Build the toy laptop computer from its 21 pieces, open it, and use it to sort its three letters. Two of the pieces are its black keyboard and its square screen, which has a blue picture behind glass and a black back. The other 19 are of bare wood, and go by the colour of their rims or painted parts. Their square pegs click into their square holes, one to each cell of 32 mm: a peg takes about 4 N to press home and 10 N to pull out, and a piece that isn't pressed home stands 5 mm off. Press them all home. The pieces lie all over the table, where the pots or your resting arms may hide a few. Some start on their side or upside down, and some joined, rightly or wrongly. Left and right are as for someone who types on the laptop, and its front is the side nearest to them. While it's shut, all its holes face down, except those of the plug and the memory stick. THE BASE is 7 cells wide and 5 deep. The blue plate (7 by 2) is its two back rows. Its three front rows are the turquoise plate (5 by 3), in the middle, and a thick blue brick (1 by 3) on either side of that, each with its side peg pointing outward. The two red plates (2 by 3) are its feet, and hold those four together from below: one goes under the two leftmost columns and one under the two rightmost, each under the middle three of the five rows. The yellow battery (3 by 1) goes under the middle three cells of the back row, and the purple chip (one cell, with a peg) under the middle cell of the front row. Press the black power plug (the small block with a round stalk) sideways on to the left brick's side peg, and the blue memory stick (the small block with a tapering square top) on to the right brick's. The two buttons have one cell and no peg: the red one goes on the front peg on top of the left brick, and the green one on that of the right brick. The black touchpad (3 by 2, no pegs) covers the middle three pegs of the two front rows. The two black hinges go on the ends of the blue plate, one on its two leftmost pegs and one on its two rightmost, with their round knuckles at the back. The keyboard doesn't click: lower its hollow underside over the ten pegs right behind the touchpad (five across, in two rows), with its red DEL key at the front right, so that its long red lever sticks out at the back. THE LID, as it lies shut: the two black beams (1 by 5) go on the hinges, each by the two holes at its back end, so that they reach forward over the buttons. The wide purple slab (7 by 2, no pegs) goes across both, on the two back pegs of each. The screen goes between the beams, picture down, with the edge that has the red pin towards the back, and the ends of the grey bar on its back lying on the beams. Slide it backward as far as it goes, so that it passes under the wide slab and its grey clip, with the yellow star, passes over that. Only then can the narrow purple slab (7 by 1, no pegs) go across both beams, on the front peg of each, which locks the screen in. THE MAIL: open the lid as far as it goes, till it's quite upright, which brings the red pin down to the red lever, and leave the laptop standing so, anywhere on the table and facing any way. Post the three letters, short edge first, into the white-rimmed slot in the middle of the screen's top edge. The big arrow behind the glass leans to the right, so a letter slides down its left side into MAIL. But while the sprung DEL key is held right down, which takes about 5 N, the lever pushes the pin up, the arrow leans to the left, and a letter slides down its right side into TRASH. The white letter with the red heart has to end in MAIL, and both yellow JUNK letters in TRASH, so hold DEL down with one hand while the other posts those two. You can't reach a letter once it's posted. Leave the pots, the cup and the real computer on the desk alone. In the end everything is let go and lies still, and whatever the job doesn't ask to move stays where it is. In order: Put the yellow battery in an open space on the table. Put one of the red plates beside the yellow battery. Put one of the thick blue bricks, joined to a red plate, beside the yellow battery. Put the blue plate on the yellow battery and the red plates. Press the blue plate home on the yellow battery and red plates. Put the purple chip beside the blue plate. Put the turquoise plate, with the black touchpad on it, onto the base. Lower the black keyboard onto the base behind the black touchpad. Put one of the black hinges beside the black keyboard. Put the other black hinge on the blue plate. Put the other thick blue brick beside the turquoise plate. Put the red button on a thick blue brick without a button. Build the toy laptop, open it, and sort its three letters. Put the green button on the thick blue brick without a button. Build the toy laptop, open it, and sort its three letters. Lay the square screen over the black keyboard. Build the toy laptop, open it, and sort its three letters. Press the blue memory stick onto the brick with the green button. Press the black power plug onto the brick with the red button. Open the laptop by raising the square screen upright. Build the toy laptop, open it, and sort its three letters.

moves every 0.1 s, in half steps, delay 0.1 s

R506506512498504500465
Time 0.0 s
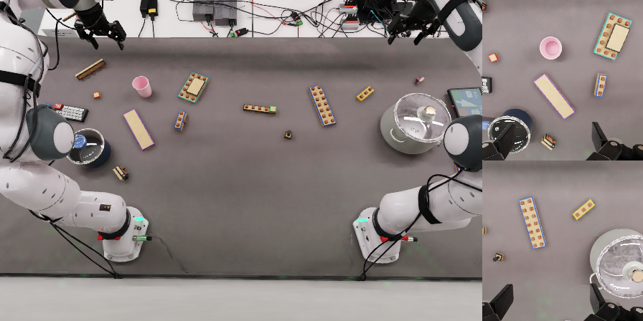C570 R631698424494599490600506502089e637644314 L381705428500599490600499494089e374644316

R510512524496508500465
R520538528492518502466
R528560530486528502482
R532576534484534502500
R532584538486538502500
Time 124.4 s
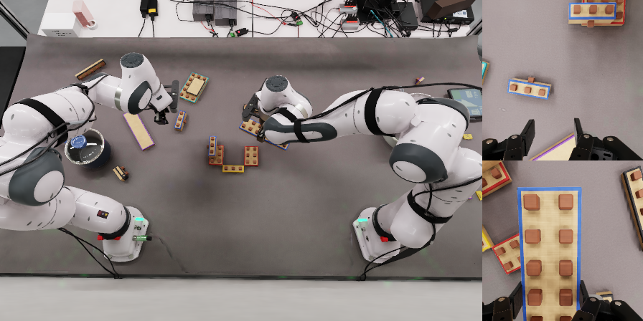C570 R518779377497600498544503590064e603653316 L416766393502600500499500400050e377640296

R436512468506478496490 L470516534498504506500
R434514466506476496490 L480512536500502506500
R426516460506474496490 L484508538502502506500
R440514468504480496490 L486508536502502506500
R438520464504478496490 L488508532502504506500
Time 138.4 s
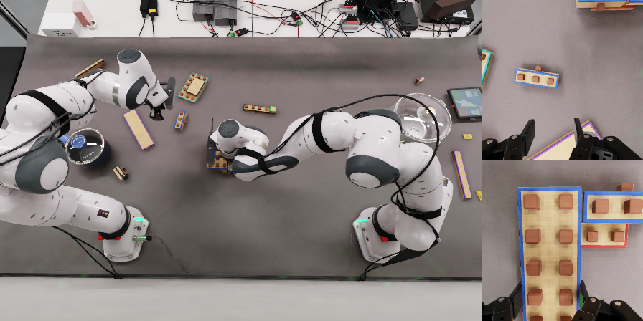C570 R485799353500600501502499600064e581671319 L412767398500600500497500400050e378640301

R510498494
R510502494
R510502494
R510502496
R510500496
R508500496
R508500496
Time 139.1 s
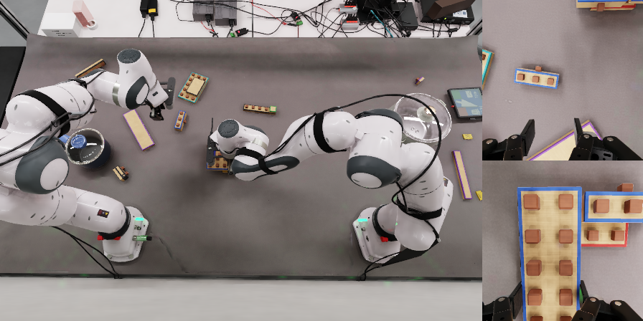C570 R485799352500600501502499600064e581670319 L412767398500600500497500400050e378640301

R506498496
R506498496
R506498496
R506498496
R506498496
R506498498
R504498498
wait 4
R500506502498502500490
R500512506
R498514506
R498516508
R498520510
R496518510
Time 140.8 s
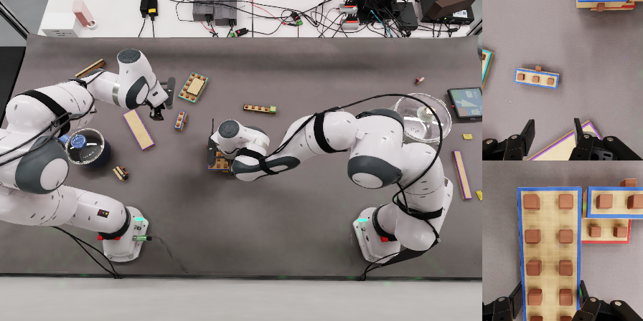C570 R486799352501600501502499600064e582670319 L412767398500600500497500400050e378640301

R494518512500504502490
R492516512
R492514512
R492514512
R490514512
R490514512
R490514512
R490514512
R492514512
R490514510
R488512508
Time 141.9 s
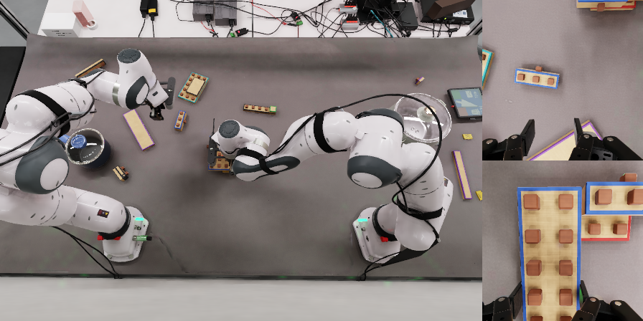C570 R487800352502600501503499600064e581670319 L412767398500600500497500400050e378640301

R486508506
R486506506
R486504506
R488504506
R490504506
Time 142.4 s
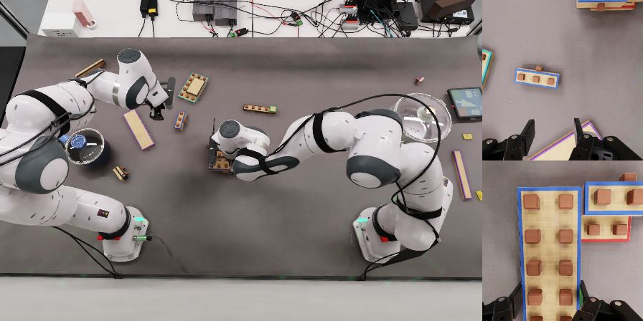C570 R486801353501600501503499600064e581671319 L412767398500600500497500400050e378640301

R492504504
R496502502
hold
hold
hold
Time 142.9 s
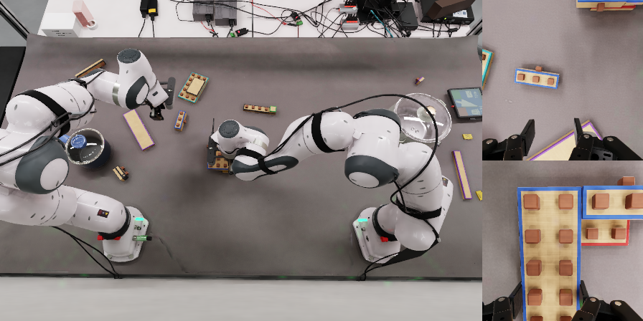C570 R485802353500600501503499600064e581671319 L412767398500600500497500400050e378640301

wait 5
R502506498
R504512496498500498490
R506512496
R504512496
R504510496
R504512496
R506512496
R506516496
R508520496
R506522496
R504526498
R502526498
R500526500
R502526500
R502526498
R504526498
R504526498
R504526498
R504526498
R504526498
R504526498
R504526498
R504526498
R504526498
R504526498
R504526498
R502512498500498500490
R500500498
R500492498
R500482496
R502478494
R504476490
R506476490
R506478488
R506478488
R506478488
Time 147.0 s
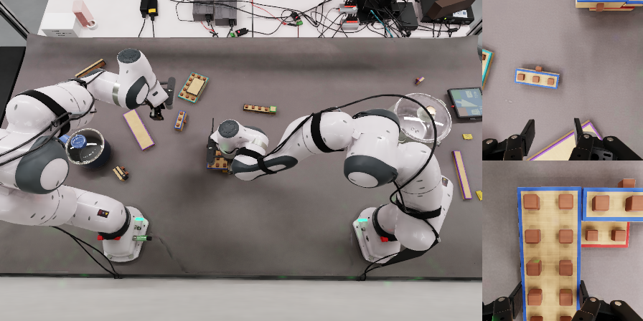C570 R485801353500600501503499600064e580672320 L412767398500600500497500400050e378640301

R508478490
R508478490
R508480490
R510482490
R512484490
R512486492
R512486492
R512486492
R512486492
R512486492
R512486492
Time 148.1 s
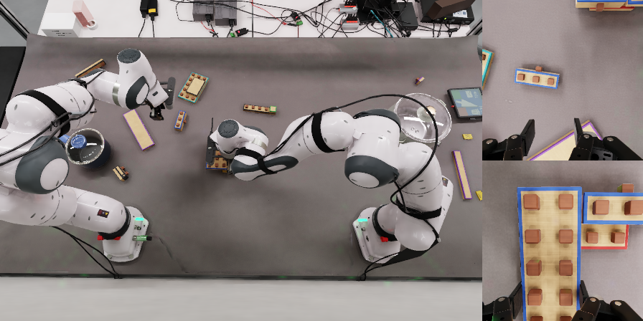C570 R484800353499600501503499600064e581671319 L412767398500600500497500400050e378640301

R514490492
R512494494
R510498496
R508500496
R508500498
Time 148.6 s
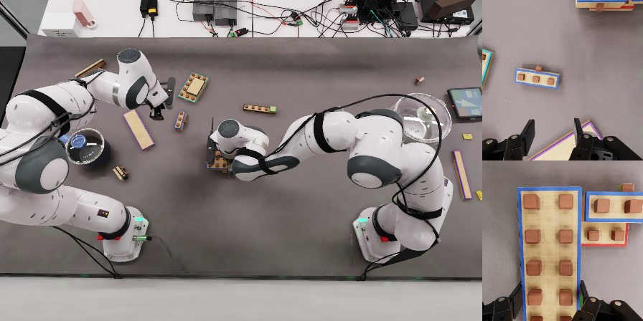C570 R485799352500600501503499600064e582669318 L412767398500600500497500400050e378640301

R508500498
R506500498
R506500498
R504500498
R504498498
R504498498
R504498500
R504500500
R504500500
R504500500
R504500500
R506456496502500502490
R508410492504500504490
R526384468504498502490
R548372446
R560404430500500496490
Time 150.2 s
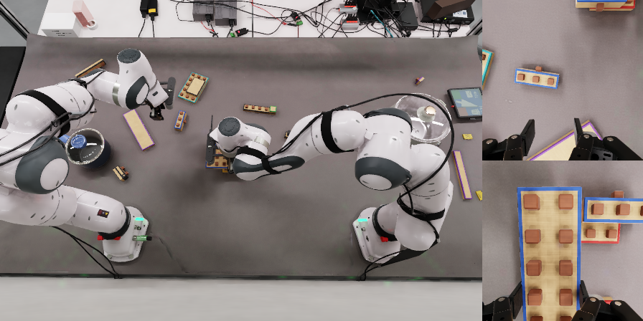C570 R486786350499600503501497600064e586664315 L412767398500600500497500400050e378640301

R562442426496502496490
R554476434494502494490
R542494446494504496490
R524502464494504498490
R510502468494506500490
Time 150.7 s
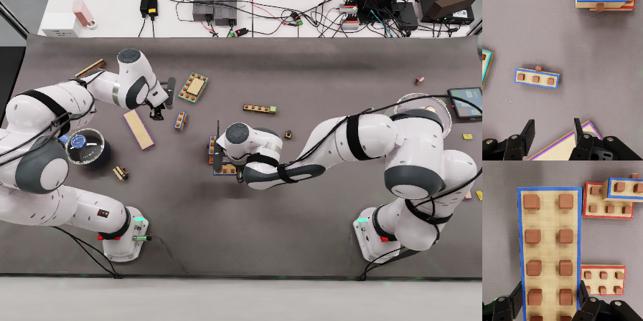C570 R496778339503600503500497600064e595655309 L412767398500600500497500400050e378640301

R500502470496506502490
R496500470496506502490
R494500470496506504490
R494500470496504504490
R492498474496504504490
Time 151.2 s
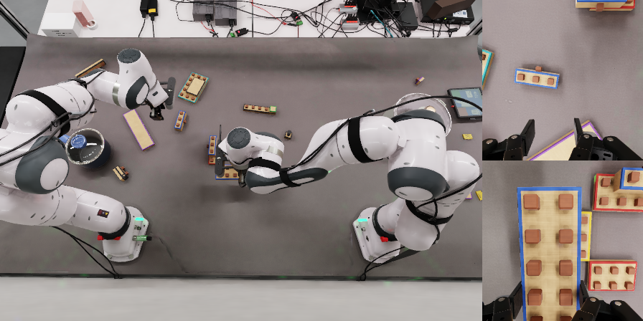C570 R497779335504600502501498600064e596654308 L412767398500600500497500400050e378640301

R486496478498506506490
R478494480498506508490
R478494484498506508490
R480494488498504508490
R482496490498504508490
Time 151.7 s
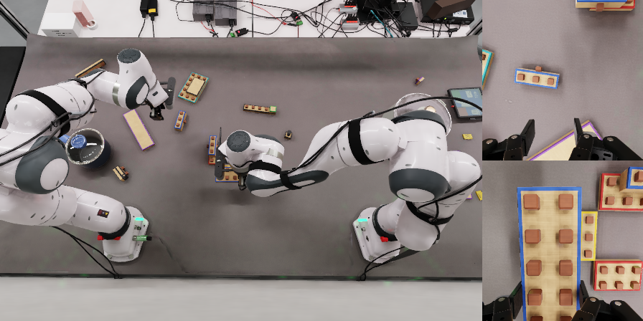C570 R497779333504600501501498600064e596654307 L412767398500600500497500400050e378640301

R484496492498504508490
R484496492498504508490
R484496492498504506490
R486496492498504506490
R486498492498504506490
R486498492498504506490
R486498492498504506490
R484496492498504506490
R484496492498504506490
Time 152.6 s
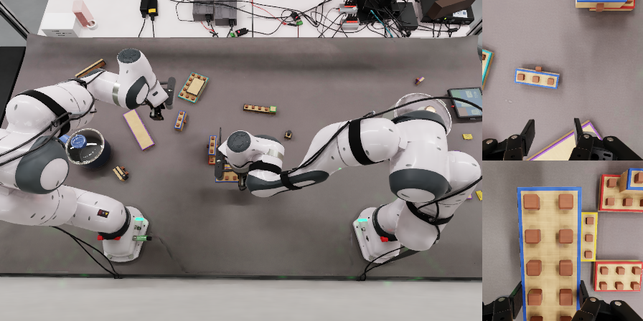C570 R497779333503600501502499600064e596654307 L412767398500600500497500400050e378640301

R486498492498504506490
R488498494498504506490
R490498496498502504490
R490498496
R490498496
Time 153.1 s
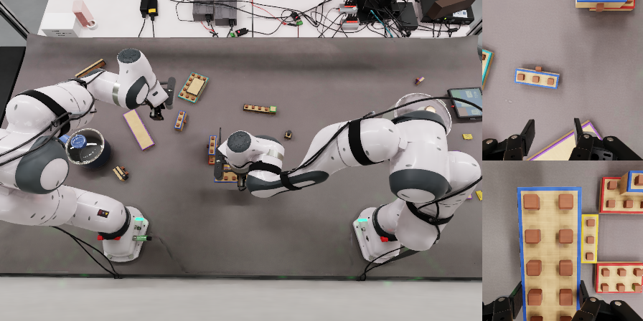C570 R496779332502600501502499600064e596653307 L412767398500600500497500400050e378640301

R490498496
R490498496
R490498496
R492498498
R494498500
R496498502
R498498504
R498500504
R498500504
R498500504
R498500504
R498500504
hold
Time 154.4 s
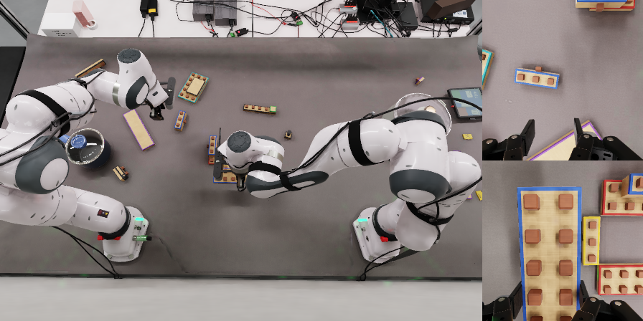C570 R495779331501600500503500600064e596653307 L412767398500600500497500400050e378640301

hold
hold
hold
hold
L510484504504498500512
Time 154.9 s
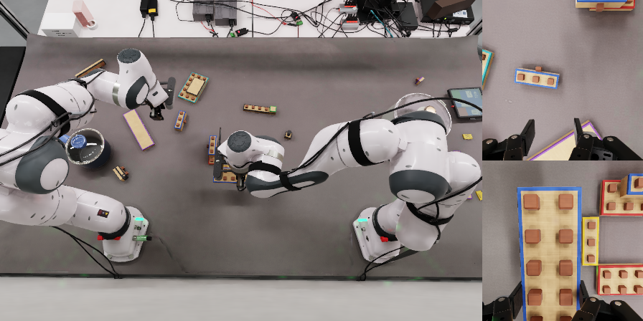C570 R495779332501600501503499600064e596653307 L412767398500600500497500400050e378640301

L520466508506494498512
L532464500504484500511
L542466486502472500500
L550476472500460502500
L556484464498450502500
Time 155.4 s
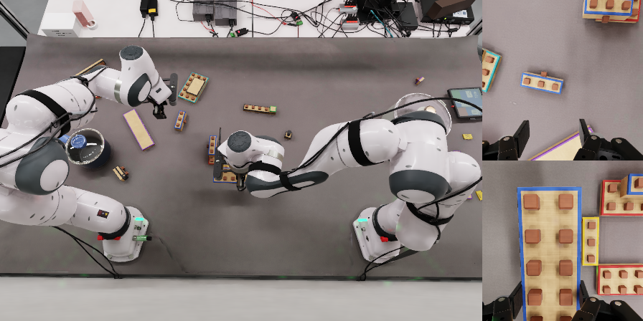C570 R495779332501600501503499600064e596653307 L417764399500600500507500400062e378640300

L558490462498446502500
L558494466500444502500
L558498470500444502500
L560502472500442502500
L560506474500442502500
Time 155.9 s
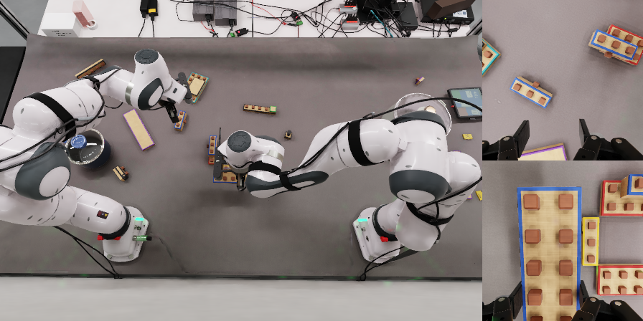C570 R495779332501600500503500600064e596653307 L429764393500600499540499409062e380641300

L562512476500442500500
L564518478500442500500
L564522480500442500500
L566526482500444502500
L568530484500444500500
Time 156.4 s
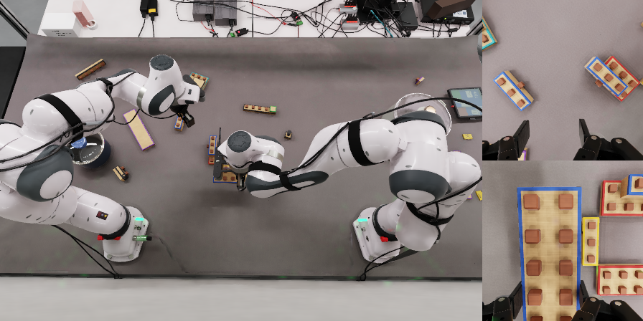C570 R495779332501600500503499600064e596653307 L440766387499600497570499429062e383641302

L570534486502444502500
L568538486502444502500
L566544486502444502500
L564550486504444504500
L556562486502446506500
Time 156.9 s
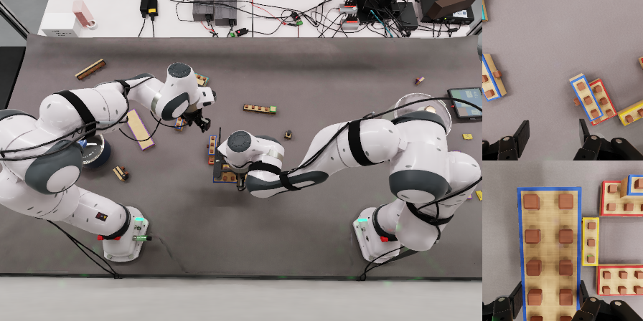C570 R495779332501600501503499600064e596653307 L452772382500600494591498458062e387643307

L548566484502450506500
L538560488502460506500
L530554496504468504500
L526546502508474504500
L522538506510478502500
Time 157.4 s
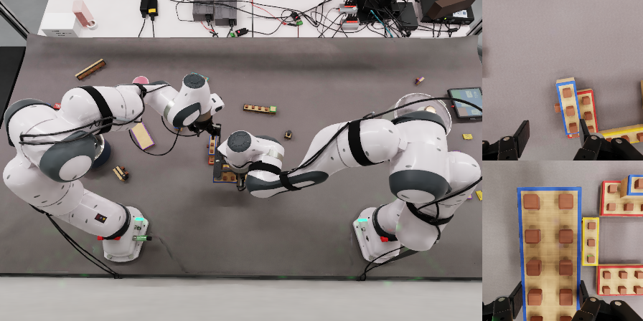C570 R495779332501600501503499600064e596653307 L458783377498600491599501483062e391646314

L518532506510480502500
L514522508508486500500
L514516514510488500500
L514512518512490500500
L514512522514490498500
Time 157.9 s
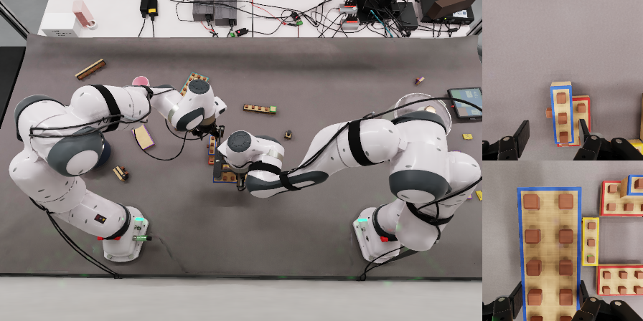C570 R495779332501600501503499600064e596653307 L461787377498600493600501493062e393647318

L514512520514492498500
L512508520512496498500
L508506518512498498500
L506504516510498500500
L506502514510498500500
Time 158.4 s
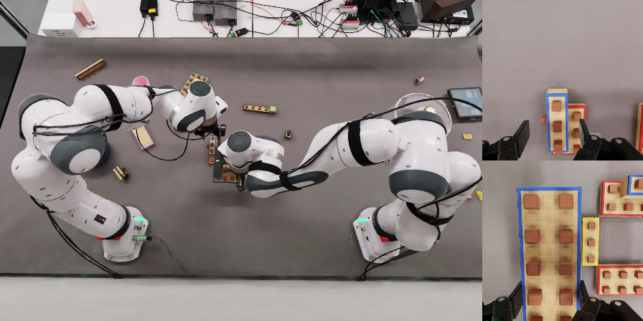C570 R495779332501600501503499600064e596653307 L463788379499600496600500495062e394648319

L504502510508498500500
L504502510508500500500
L504502510508500500500
L504502510508500500500
L504502510508500500500
L504502510508500500500
L504502510508500500500
L504504506506498500500
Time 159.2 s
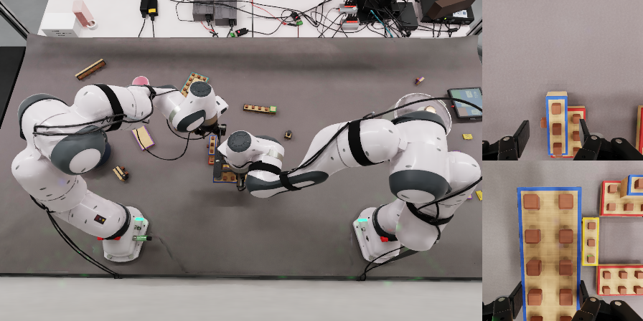C570 R495779332501600500503499600064e596653307 L463788380499600498600501495062e394648319

L502504502
hold
hold
hold
hold
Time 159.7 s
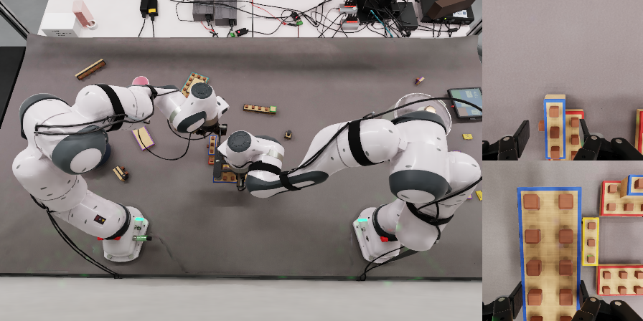C570 R495779332501600500503499600064e596653307 L464788381499600499600501496062e395648319

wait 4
L496500498
L494514494498500500500
L492528490496500502500
L494534492
L498538496
L502534500
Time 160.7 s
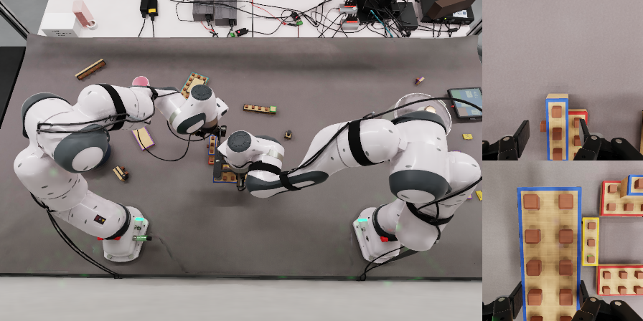C570 R495779332501600500503499600064e596653307 L462792380498600498600502496062e395649321

L502530502
L504526504
L504522504
L504514504
L504512506502500498500
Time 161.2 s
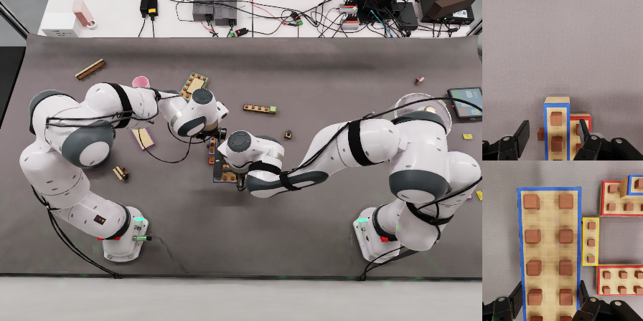C570 R495779332501600500503499600064e596653307 L462798379498600498600502496062e397651324

L506512508
L506512508
L504510506
L504506506
L506502508502500500500
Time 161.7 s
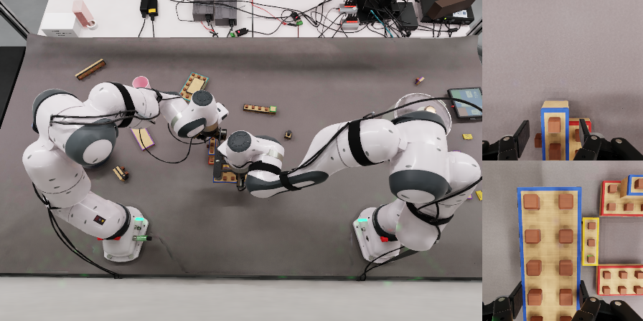C570 R495779332501600500503499600064e596653307 L463800380499600499600501496062e398652325

L506500508
L506498506
L504500506
L504500506
L502500506
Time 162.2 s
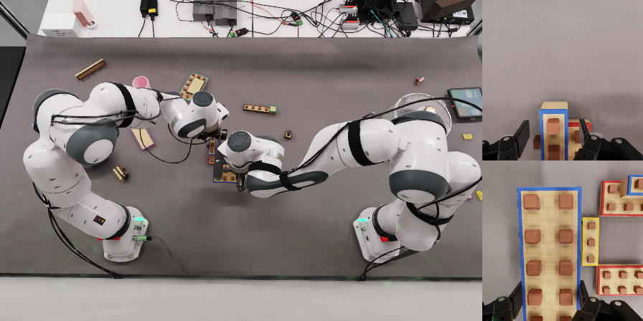C570 R495779332501600500503500600064e596653307 L463800380499600500600501496062e398652326

L504500506
L504498504
L504498504
L504498504
L504498504
L504498504
L504498504
L504498504
L502500504
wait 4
L500502500500500500460
L500500500500500500460
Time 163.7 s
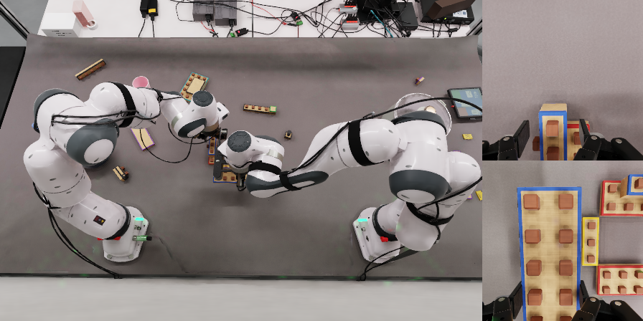C570 R495779332501600500503500600064e596653307 L463800381499600500600501496060e398653326

L500500500500500500460
L500500500500500500460
L500500500500500500469
L500500500500500500469
L500500500500500500469
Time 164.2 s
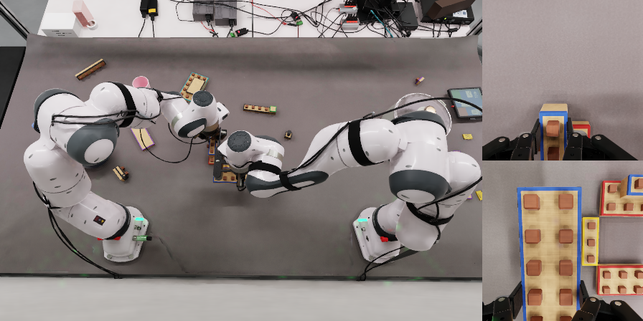C570 R495779332501600500503500600064e596653307 L463800381499600500600501496032e398653326

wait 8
L500494498
L498488496
L500488494500498500490
L502488494500496500490
L502488492
L502488494
L500488494
L498488496
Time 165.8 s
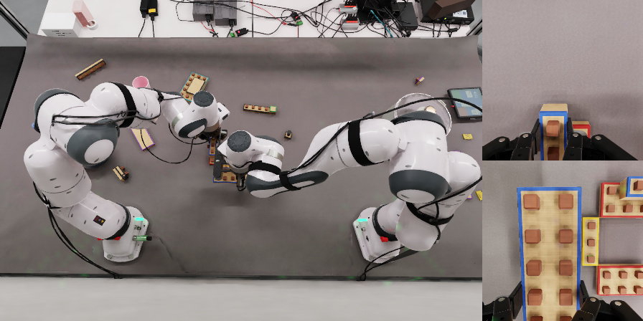C570 R495779332501600500503500600064e596654307 L464800380499600500600501498032e398653326

L498488496
L498488496
L498488496
L498488496
L498488496
L496490496
L496490496
L496492494
L496494492
L494496492
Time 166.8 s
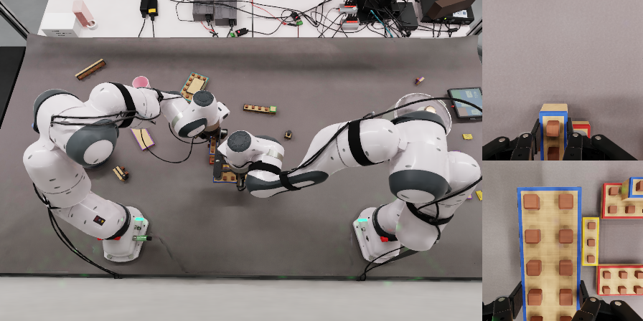C570 R495779332501600500503500600064e596654307 L464799381500600501600500498032e398652325

L494496492
L496496492
L496498492
L496498492
L496498492
L496498492
L496498492
L496498494
L496498494
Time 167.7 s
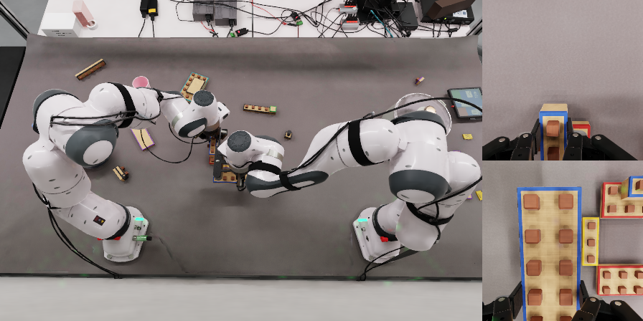C570 R495779332501600500503500600064e596654307 L464798380499600500600501498032e398652325

L496498496
L496500496
L496500496
L496500496
L496500496
L496500496
L496500496
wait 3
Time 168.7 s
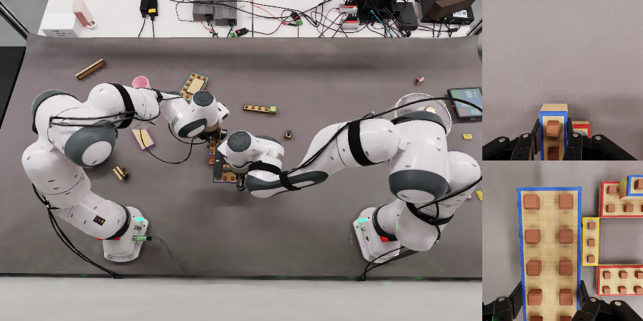C570 R495779332501600500503500600064e596654307 L463798380499600500600501498032e398652324

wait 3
L502506504
L502510504
L502510504
L502510504
L502510506
L502510506
L502510506
L502510506
L502510506
L502510506
L502510506
L502510506
L502508506
L502506504
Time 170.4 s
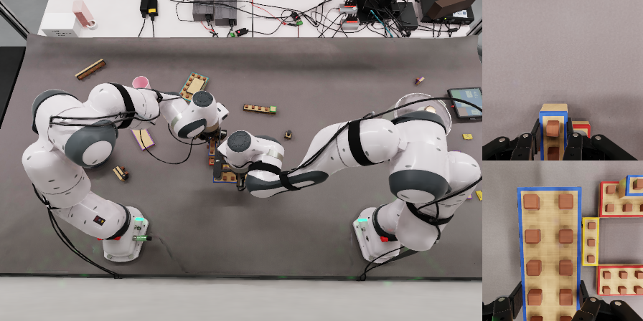C570 R495779332501600500503500600064e596654307 L463799380499600500600501498032e398652325

L502502504
L502498504
L502498504
L502498504
L502498504
L502498504
L502498504
L502498504
L502498504
L502496506
L502494508
L502496508
L502496506
L500498504
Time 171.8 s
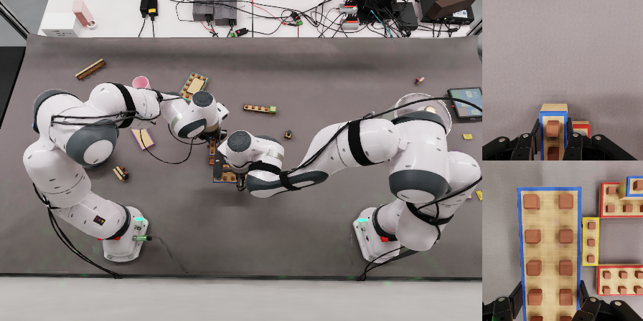C570 R495779332501600500503500600064e596654307 L463799380500600500600500498032e398652325

hold
hold
hold
L496500500
L496500500
hold
hold
hold
L500498498
L500496496
L500496496
L500496496
L500496496
L500496496
L500496496
L500496496
L500496496
L500496496
L502496496
L502496498
L502496498
L500496500
L500496500
L500496500
L500496500
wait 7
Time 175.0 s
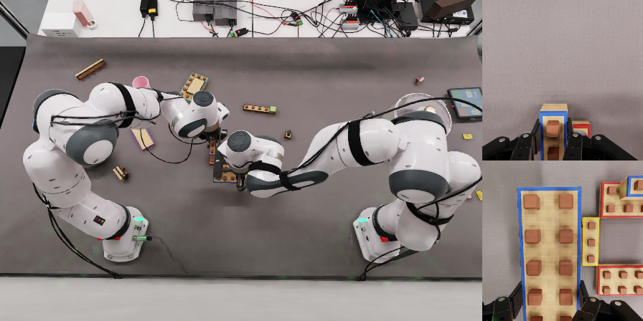C570 R495779332501600500503500600064e596654307 L464799380499600500600501498032e398652325

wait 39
L500502500
L500504500
L500504500
L500502500
hold
hold
L502502500500500498517
L502502500500500498517
L502502500500500498517
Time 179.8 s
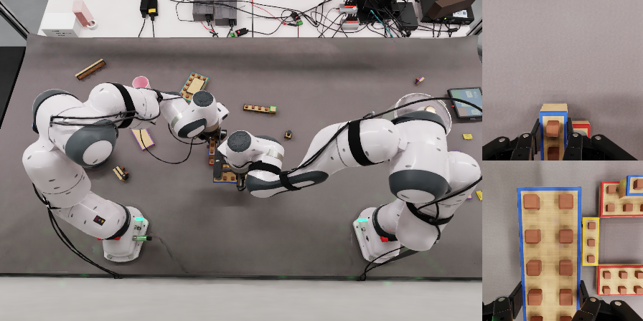C570 R495779332501600500503500600064e596654307 L463799380499600500600501498040e398652325

L500502500500500498509
hold
hold
hold
hold
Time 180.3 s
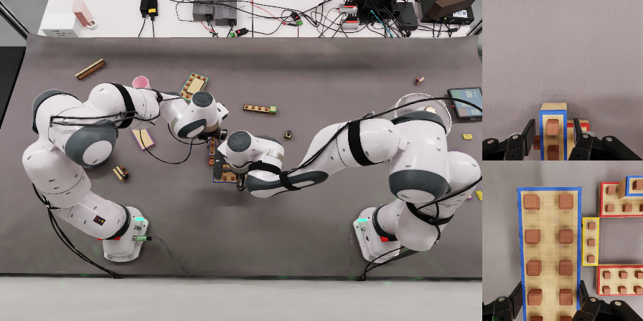C570 R495779332501600500503500600064e596654307 L463799380500600500600500498049e398652325

hold
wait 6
L506472512504502498500
L512444522508502496500
L512436522510502496500
L506418520510500496500
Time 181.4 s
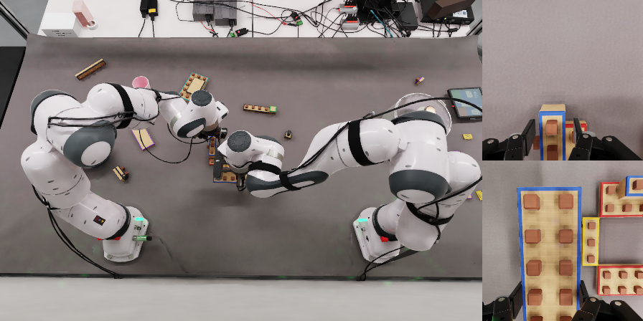C570 R495779332501600500503500600064e596654307 L464795382502600503600498498049e397650322

L498410514508500498500
L490420504
L470420498502498504500
L454420494
L450430494498498506500
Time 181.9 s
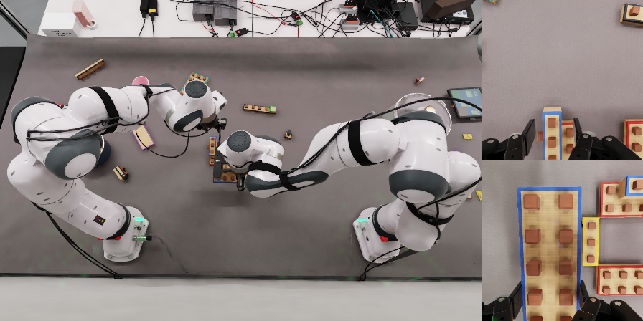C570 R495779332501600500503500600064e596654307 L463780386504600508600496499049e392646314

R482492514500502504490 L436436496496498506500
R462486528500504506490 L424442500494498506500
R448480538500504508490 L422450502494500506500
R450504548498502504490 L414456510494500506500
R460530552496502498490 L410462514494500506500
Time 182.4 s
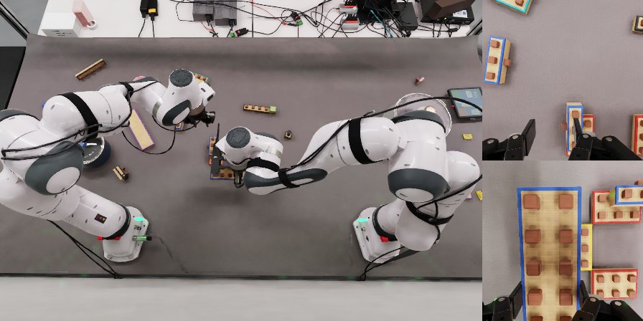C570 R490776336497600501505499600064e594655309 L451770387502600506600498500049e385642305

R470552554494500494490 L410466516494500504500
R480568556496498492490 L408472516492500504500
R486574556496496492490 L406480516492500504500
R492576554498496492490 L406484516492500504500
R494564544500496494490 L406494514490500504500
